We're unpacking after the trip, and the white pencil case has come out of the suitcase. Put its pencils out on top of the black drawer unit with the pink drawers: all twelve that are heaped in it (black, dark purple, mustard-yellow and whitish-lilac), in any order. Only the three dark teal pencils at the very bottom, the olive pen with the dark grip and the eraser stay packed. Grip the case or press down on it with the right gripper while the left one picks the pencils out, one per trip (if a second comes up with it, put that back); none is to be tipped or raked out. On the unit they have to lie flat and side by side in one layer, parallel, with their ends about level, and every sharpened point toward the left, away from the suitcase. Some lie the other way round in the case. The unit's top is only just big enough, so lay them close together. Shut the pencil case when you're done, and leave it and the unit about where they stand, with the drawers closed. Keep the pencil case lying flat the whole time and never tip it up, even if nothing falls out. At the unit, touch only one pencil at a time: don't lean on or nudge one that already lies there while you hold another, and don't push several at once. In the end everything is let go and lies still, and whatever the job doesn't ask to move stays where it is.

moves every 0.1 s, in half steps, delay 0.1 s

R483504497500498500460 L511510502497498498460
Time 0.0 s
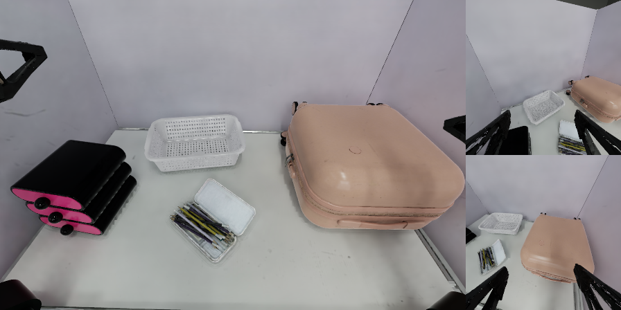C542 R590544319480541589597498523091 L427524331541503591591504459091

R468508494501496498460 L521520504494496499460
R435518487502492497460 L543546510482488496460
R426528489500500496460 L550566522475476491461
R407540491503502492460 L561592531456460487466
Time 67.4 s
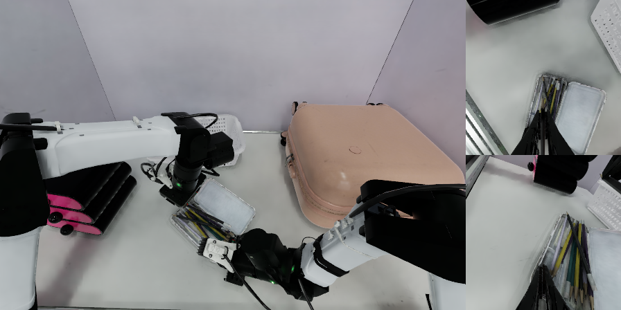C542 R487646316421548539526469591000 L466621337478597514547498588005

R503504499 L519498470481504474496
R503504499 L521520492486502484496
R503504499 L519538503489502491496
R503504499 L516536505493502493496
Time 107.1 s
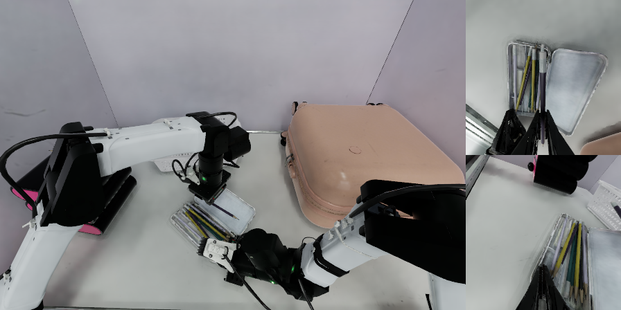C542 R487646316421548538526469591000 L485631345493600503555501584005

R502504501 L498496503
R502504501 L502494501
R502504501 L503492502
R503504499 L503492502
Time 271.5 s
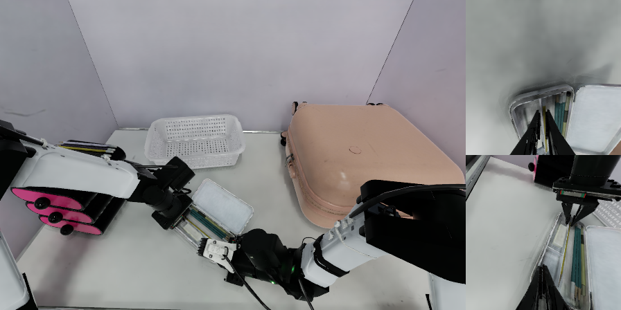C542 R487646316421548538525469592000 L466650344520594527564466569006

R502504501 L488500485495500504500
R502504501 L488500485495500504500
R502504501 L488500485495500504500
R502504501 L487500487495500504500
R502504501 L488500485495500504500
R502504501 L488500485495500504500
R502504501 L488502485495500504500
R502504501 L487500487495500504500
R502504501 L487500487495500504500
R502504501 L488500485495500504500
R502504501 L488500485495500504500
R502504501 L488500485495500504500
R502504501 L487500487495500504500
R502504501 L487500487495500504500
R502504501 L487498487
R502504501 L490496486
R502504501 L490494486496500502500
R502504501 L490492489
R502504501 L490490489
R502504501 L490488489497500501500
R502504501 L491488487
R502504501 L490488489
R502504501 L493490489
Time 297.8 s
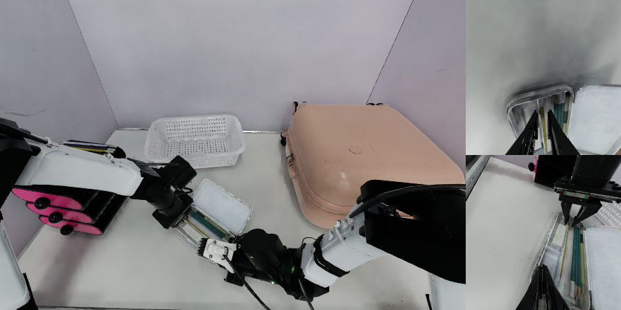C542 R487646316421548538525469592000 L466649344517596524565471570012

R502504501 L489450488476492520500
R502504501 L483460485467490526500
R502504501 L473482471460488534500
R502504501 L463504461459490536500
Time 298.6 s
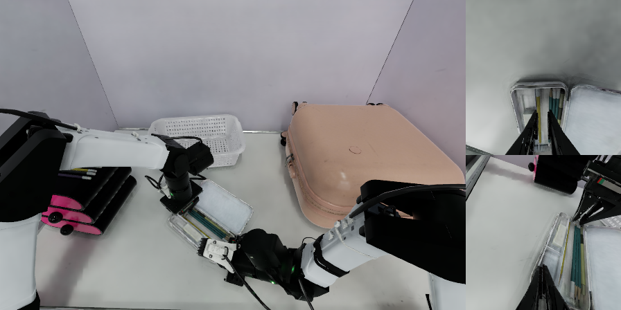C542 R487646316421548538525469592000 L467646345499600504564498577012

R502504501 L481508481491496506500
R502504501 L483508482492496505500
R502504501 L482510484492496505500
R502504501 L483508485492496505500
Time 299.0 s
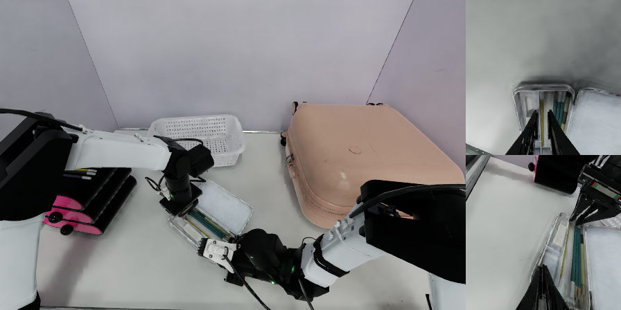C542 R487646316421548538525469592000 L466647344498600503564499577012

R502504501 L483506485493496503500
R502504501 L482506484493496503500
R502504501 L483502485495496504500
R502504501 L482502484495496504500
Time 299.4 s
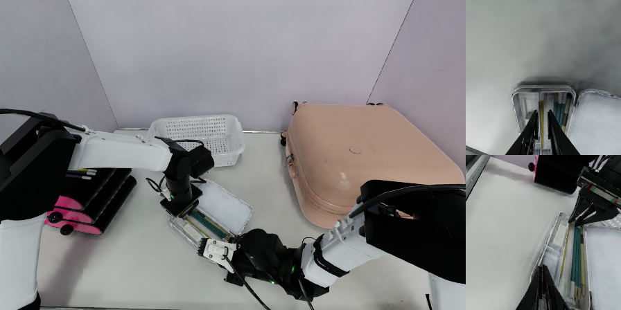C542 R487646316421548538525469592000 L467648345498600503564499577012

R502504501 L482502484495496504500
R502504501 L482502484495496504500
R502504501 L480502483494496506500
R502504501 L480500483494496506500
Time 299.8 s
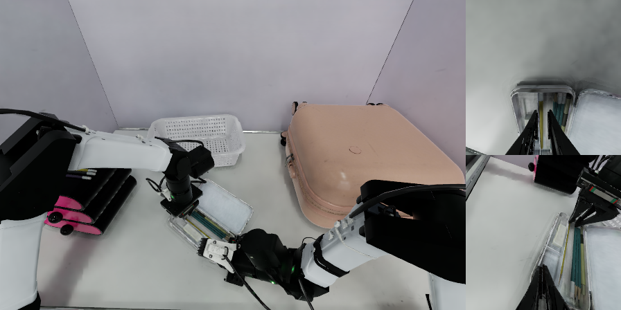C542 R487646316421548538525469592000 L467648345499600503564499577012

R502504501 L480500483494496506500
R502504501 L480500483494498506500
R502504501 L480500483494498506500
R502504501 L480500483494498506500
R502504501 L480500483494498506500
R502504501 L480500483494498506500
R502504501 L482500484494498506500
R502504501 L484498488495498504500
R502504501 L489494491
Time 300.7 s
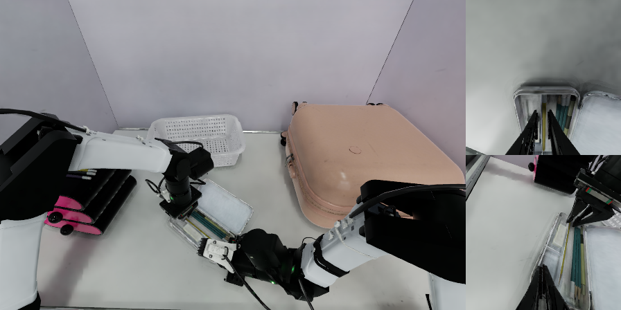C542 R487646316421548538525469592000 L466649344497600502564501577012

R502504501 L492494495
R502504501 L492494495
R502504501 L493492496
R502504501 L493492496
R502504501 L493492496
R502504501 L493492496
R502504501 L495492497
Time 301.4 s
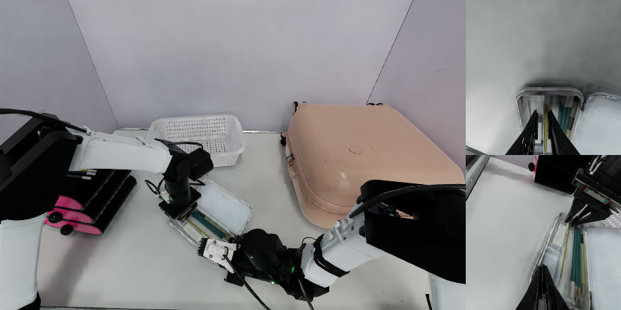C542 R487646315421548538525469592000 L465649343497600501564502577012

R502504501 L496490500
R502504501 L496490500
R502504501 L496490500
R502504501 L494488499
R502504501 L495484497
R502504501 L492484495497498501500
R502504501 L490484494
R502504501 L489484491
R502504501 L491484492497498501500
R502504501 L490484494
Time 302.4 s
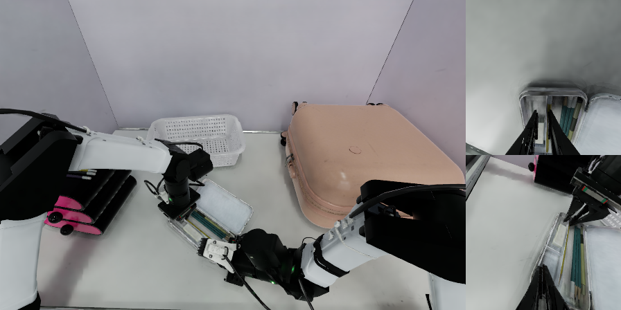C542 R487646315421548538525469592000 L465649342496600500564503577012

R502504501 L490484494
R502504501 L495490497500498500500
R502504501 L499494502501498498500
R502504501 L499494502
R502504501 L499494502
R502504501 L499494502
R502504501 L499494502
R502504501 L499494502
R502504501 L499494502
R502504501 L499494502
R502504501 L499494502
R502504501 L499494502
R502504501 L499494502
R502504501 L502496501
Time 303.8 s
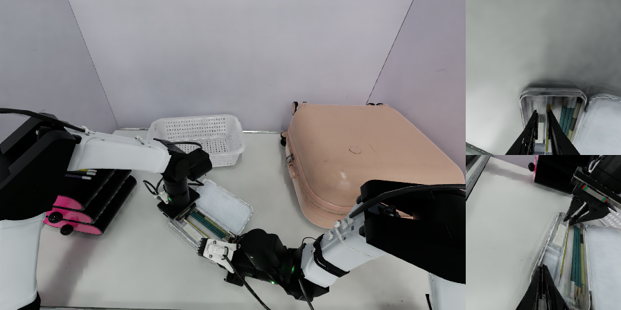C542 R487646315421548538525469592000 L464649342496600500563502578012

R502504501
R502504501
R502504501
R502504501
R502504501 L502502501
R502504501 L502504501
R502504501 L502506501
R502504501 L502506501
R502504501 L502508501
R502504501 L502510501
R502504501 L502512501
R502504501 L501512498
R502504501 L501514498
R502504501 L501514498
R502504501 L501514498
R502504501 L501514498
R502504501 L501512498
R502504501 L501512498
R502504501 L500512500
R502504501 L500512500
R502504501 L501512498
R502504501 L501512498
R502504501 L501512498
R502504501 L501512498
R502504501 L501512498
R502504501 L500512500
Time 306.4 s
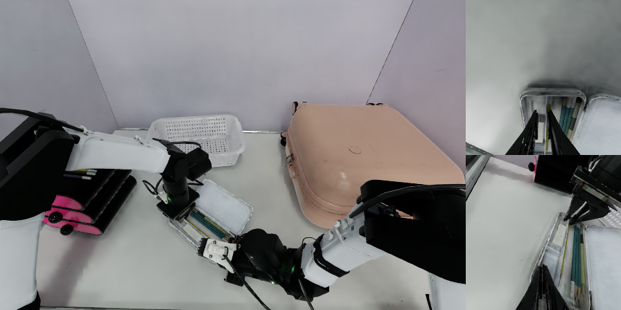C542 R487646315421548538525469592000 L464649342497600500563502578012

R502504501 L500510500
R502504501 L500510500
R502504501 L500510500
R502504501 L500510500
R502504501 L500510500
R502504501 L500510500
R502504501 L501508498
R502504501 L500508500
R502504501 L500508500
R502504501 L500508500
R502504501 L501508498
R502504501 L500508500
R502504501 L500506500
R502504501 L500506500
R502504501 L501506498
R502504501 L500506500
R502504501 L500506500
R502504501 L500506500500500500511
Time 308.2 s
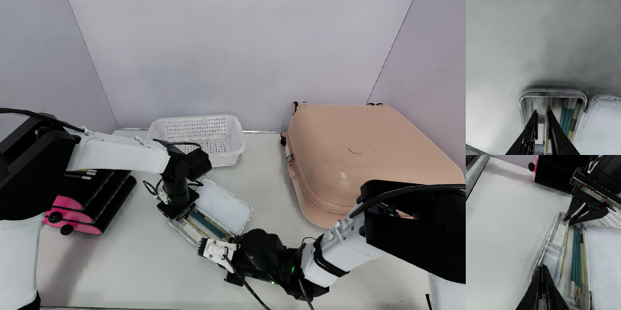C542 R487646315421548538525469592000 L464649342497600500563502578012

R502504501 L500506500500500500511
R502504501 L500508500500500500507
R502504501 L503508502
R502504501 L503508502
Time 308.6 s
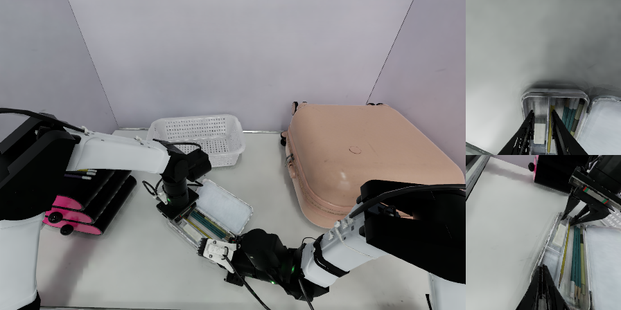C542 R487646315421548538525469592000 L464649342496600500563503578022

R502504501 L503508502
R502504501 L505508503
R502504501 L502508504
R502504501 L503506502
R502504501 L505506503
R502504501 L503508502
R502504501 L503506502
R502504501 L505506503
R502504501 L503506502
R502504501 L503506502
R502504501 L503506502
R502504501 L503506502
R502504501 L505506503501500498508
R502504501 L505506503501500498508
R502504501 L504506505503500499506
R502504501 L507506507
R502504501 L507506507
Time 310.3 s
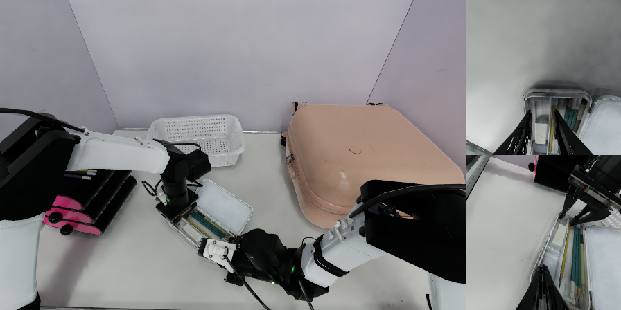C542 R487646315421548538525469592000 L463649341496600499562504578030

R502504501 L507506507
R502504501 L507508507
R502504501 L507508507
R502504501 L507508507
R502504501 L507508507
R502504501 L507508507
R502504501 L507508507
R502504501 L507508507
R502504501 L507508507
R502504501 L507508507
R502504501 L507508507
R502504501 L507508507
R502504501 L507508507
R502504501 L507508507
R502504501 L507508507
R502504501 L507508507
R502504501 L506506509
R502504501 L508504510
R502504501 L508504510
R502504501 L510502511
R502504501 L510502511
R502504501 L510502511
R502504501 L510502511
R502504501 L510502511
R502504501 L510502511
R502504501 L510502511
R502504501 L510502511
R502504501 L510502511
R502504501 L510502511
R502504501 L510502511
R502504501 L510502511
R502504501 L510502511
R502504501 L510502511
R502504501 L510502511
R502504501 L510502511
R502504501 L510502511
R502504501 L510502511
R502504501 L510502511
R502504501 L510502511
R502504501 L511502512
R502504501 L512504515505500496500
R502504501 L514504516506500494500
R502504501 L515504517506500494500
R502504501 L519504519509500494500
R502504501 L519504522509500494500
R502504501 L519504522509500494500
R502504501 L519504522509500494500
R502504501 L512502515505500496500
R502504501 L507502507504500498500
R502504501 L507502507
R502504501 L507502507
R502504501 L507502507
R502504501 L507502507
R502504501 L507502507
R502504501 L507502507
R502504501 L507502507
R502504501 L507502507
R502504501 L507502507
R502504501 L507502507
R502504501 L507502507
R502504501 L507502507
R502504501 L507502507
R502504501 L511498512505500496500
R502504501 L514496516509500494500
R502504501 L515494517509500494500
R502504501 L515492517509500494500
R502504501 L517488518510500492500
R502504501 L517486518510500492500
R502504501 L519484519511500490500
R502504501 L519482519511500490500
R502504501 L519480519511500490500
R502504501 L515478517510500492500
R502504501 L514476516510500492500
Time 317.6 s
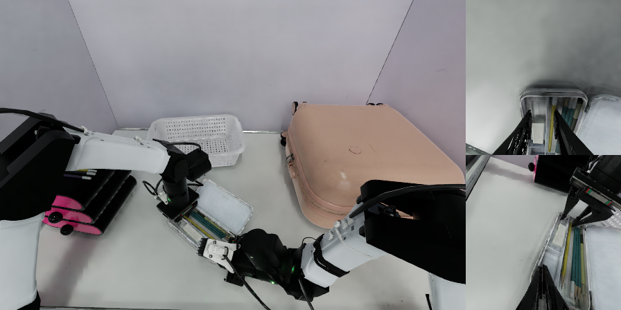C542 R487646315421548538525469592000 L465649343498600501562501578030

R502504501 L510474511509500494500
R502504501 L507472507506500494500
R502504501 L507468507506500494500
R502504501 L506466509500500500500
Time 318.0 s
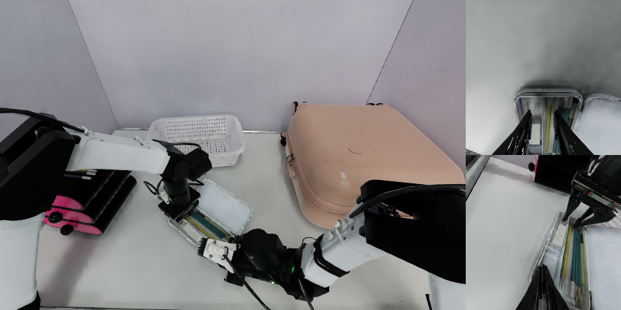C542 R487646315421548538525469592000 L465650343499600502562499578030

R502504501 L507464511494500506500
R502504501 L510464514496502507480
R502504501 L509474515497502505480
R502504501 L498490503495500504486
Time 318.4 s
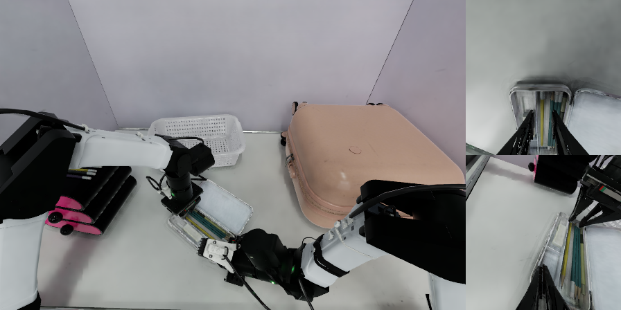C542 R487646315421548538525469592000 L468647346499600502562499578010

R502504501 L496496500495500504500
R502504501 L498494503
R502504501 L500494504
R502504501 L500492504
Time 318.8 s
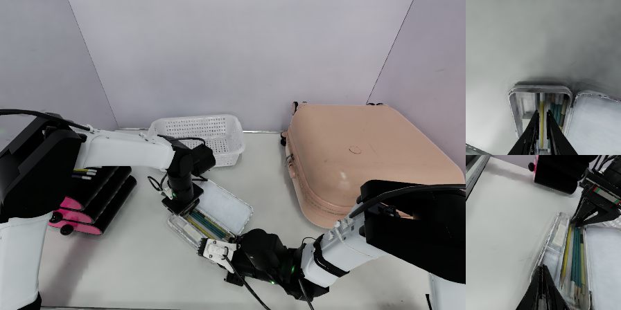C542 R487646315421548538525469592000 L467648345497600501562501578009

R502504501 L500490504
R502504501 L500488504
R502504501 L498488503
R502504501 L498488503
R502504501 L498488503
R502504501 L498488503
R502504501 L498490503
R502504501 L500490504
R502504501 L501490506
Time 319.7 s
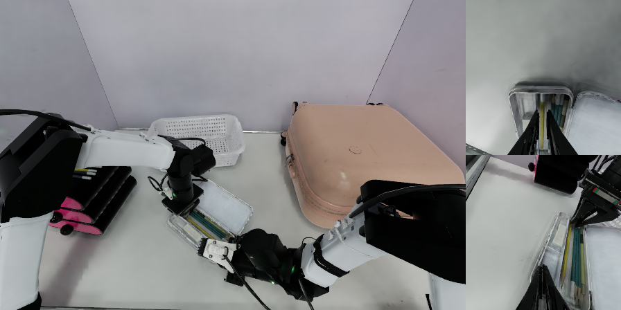C542 R487646315421548538525469592000 L467648345497600501562501578009

R502504501 L501492503
R502504501 L501492506
R502504501 L501492506
R502504501 L501492506
R502504501 L501492506
R502504501 L500492504
R502504501 L501494503
